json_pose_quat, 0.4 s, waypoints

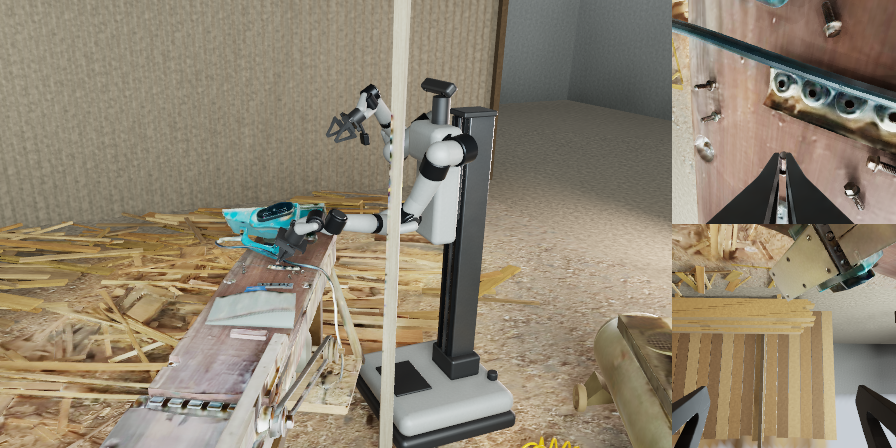R 282 -252 372, 80 0 -60, -1 100 -2, 89. L 570 48 54, 41 -35 -84, -81 27 -51, 4. Camera 982 1775 818, -31 -89 -34, -94 33 0
{"right": {"position": [0.282, -0.252, 0.372], "rotation": [0.445, -0.007, 0.895, -0.005], "gripper": 0.089}, "left": {"position": [0.570, 0.048, 0.054], "rotation": [0.075, -0.539, 0.793, -0.273], "gripper": 0.004}}

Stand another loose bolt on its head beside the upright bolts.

{"left": {"position": [0.602, 0.022, 0.064], "rotation": [-0.044, -0.642, 0.665, -0.378], "gripper": 0.000}}
